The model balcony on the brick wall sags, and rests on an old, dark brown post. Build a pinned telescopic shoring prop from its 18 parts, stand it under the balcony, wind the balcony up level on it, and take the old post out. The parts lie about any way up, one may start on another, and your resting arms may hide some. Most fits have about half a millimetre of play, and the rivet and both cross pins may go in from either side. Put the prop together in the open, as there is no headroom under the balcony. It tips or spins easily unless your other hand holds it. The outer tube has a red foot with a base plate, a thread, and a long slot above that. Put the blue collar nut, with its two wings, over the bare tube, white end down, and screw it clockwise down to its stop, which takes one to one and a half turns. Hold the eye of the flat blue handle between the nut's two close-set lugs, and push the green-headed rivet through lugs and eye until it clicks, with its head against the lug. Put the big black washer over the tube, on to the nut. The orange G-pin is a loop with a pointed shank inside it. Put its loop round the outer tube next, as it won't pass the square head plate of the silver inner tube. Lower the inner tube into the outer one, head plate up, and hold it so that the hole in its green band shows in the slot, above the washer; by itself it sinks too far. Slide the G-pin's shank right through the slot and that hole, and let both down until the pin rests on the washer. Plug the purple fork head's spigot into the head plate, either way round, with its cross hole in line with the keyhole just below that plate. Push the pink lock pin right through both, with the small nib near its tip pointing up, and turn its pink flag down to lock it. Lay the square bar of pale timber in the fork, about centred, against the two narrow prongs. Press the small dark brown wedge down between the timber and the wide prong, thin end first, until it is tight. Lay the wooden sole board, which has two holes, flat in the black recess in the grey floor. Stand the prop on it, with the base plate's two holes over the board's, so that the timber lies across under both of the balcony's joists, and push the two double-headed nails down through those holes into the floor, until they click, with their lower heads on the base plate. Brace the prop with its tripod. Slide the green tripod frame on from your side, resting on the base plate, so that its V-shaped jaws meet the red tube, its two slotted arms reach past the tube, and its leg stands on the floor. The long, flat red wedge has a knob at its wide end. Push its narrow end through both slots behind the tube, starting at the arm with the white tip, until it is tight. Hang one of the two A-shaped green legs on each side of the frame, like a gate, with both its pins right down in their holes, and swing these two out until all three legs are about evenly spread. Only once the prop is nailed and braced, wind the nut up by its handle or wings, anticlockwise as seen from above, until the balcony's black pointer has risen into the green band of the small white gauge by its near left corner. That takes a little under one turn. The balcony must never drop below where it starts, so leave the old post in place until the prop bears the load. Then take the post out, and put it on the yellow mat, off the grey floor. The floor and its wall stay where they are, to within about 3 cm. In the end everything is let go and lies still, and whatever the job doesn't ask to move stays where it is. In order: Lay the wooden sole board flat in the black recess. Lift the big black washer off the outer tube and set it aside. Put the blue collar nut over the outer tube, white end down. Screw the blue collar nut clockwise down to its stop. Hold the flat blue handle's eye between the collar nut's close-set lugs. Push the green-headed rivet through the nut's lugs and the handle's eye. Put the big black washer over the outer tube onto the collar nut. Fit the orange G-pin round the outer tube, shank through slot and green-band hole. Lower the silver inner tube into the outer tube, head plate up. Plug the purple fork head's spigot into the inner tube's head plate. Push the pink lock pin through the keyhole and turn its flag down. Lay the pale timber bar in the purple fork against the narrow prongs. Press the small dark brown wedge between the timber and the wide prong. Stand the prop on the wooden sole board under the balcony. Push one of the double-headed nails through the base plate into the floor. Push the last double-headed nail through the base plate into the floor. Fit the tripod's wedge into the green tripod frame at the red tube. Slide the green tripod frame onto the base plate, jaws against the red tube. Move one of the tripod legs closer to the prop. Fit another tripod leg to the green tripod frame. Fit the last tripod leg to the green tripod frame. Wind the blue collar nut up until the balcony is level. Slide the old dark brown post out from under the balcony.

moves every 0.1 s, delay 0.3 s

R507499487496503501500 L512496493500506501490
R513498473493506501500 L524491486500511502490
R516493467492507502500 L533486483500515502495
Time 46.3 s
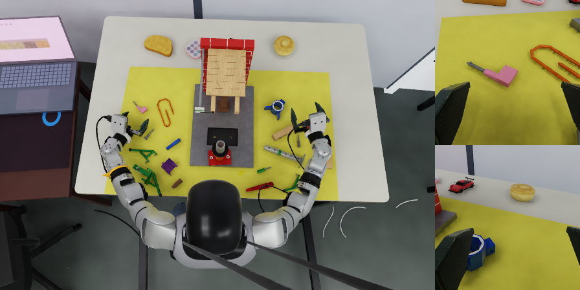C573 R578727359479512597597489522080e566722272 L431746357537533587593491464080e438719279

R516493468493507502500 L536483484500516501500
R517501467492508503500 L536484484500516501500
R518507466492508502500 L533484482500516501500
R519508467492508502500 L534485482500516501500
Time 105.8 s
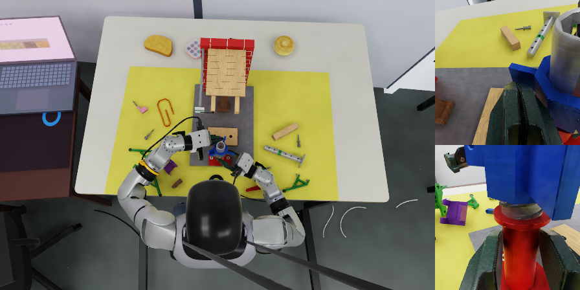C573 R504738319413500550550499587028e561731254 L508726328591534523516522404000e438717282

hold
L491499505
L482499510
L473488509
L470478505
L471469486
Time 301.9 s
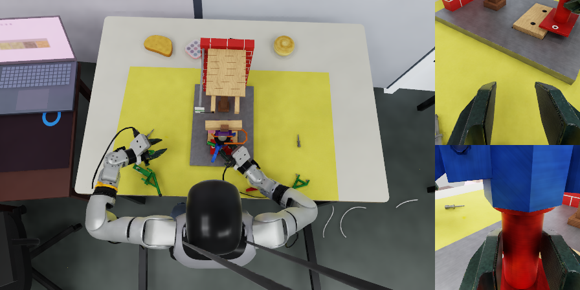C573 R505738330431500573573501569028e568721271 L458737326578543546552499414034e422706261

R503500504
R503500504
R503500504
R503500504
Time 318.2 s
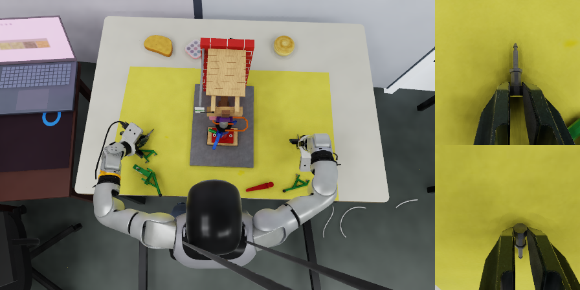C573 R580755330500597525400500501011e574693282 L438755339543569558580500441010e426709270

R483494500496516516490 L499478528522511512491
R480495503496516517490 L497481527522511514491
R480495504496516517490 L498481527521510515491
R481495503496516516490 L499478527521509517491
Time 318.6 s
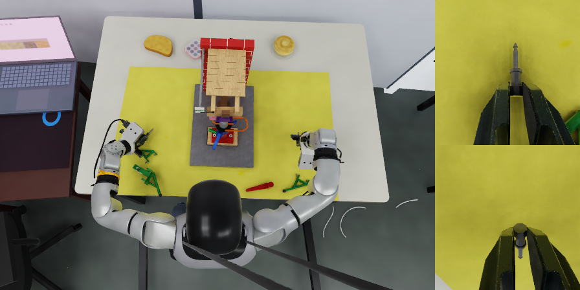C573 R576749330494597523401491511011e573691283 L438751340541570558576509435010e425707270

R481495502497516516490 L502476526521508518491
R478494503497516517490 L504475525520507518491
R477494504497516518490 L507472525520507518491
R476494505497515518490 L509470526520507518491
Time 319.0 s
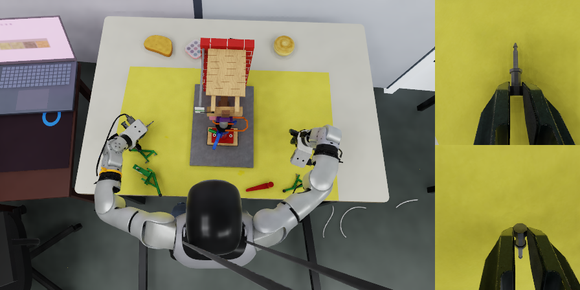C573 R571747331480596521408475531011e570692286 L437749347536565567564535432010e427708272

R477494505497516518490 L509469525519506518491
R477493506498516518490 L510469525519505518491
R476490508499516519490 L511468524519505519491
R476489508499516519490e509499487 L511468523518505519491
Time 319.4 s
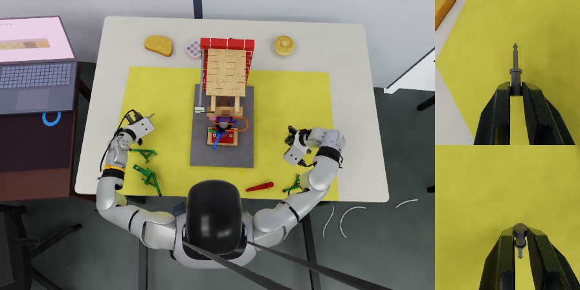C573 R564747330467592520422461550011e570695286 L438744354527559576549560436010e427708274

R476490507498516518490e509497488 L512467522518506519491
R477494504496516518490 L514468521518506518491
R475495504496516518490 L516468519519507518491
R478493505497516518490 L518467518519508518491
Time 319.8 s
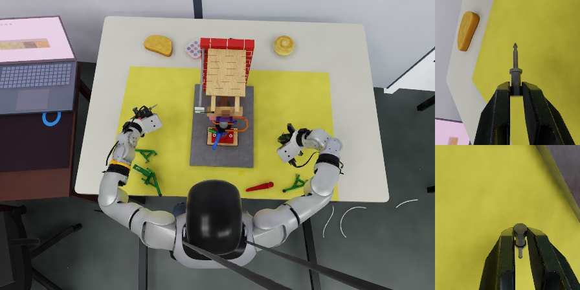C573 R558745332454585526443450565011e573697282 L441738361519551584529579446010e429707277

R478492505497516518490 L519466517519509518491
R478492506497516518490 L521466516518509518491
R479491506497517518490 L523467515518510517491
R479491506497517517490 L525467514518511517491
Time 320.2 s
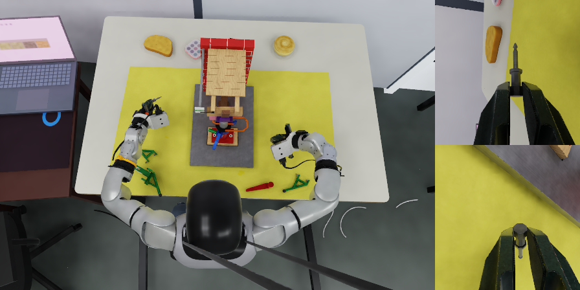C573 R551744332444577531467445577011e576697277 L446732366515540590506591459010e431707280

R480491506497517517490 L525467512517511517491
R479490507497517517490 L526468511517512517491
R480490507497517518490 L527468509517512517491
R480491506498517517490 L527469509516513516491
